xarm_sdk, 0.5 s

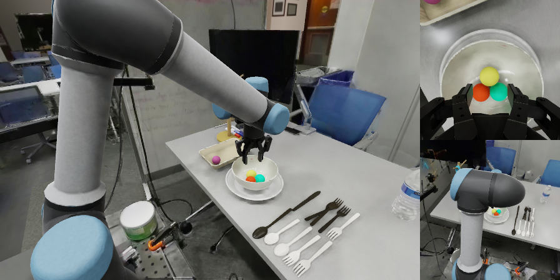R 569 159 111, 0 -1 -100, 94 -35 1, 50. Camera 94 -324 575, 45 75 -49, 84 -54 -5
arm.set_servo_cartesian([569.3, 158.6, 110.9, 179.7, 0.2, 69.8])
arm.set_gripper_position(500)

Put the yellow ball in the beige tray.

arm.set_servo_cartesian([568.7, 159.0, 68.6, 179.7, 0.2, 69.9])
arm.set_gripper_position(501)
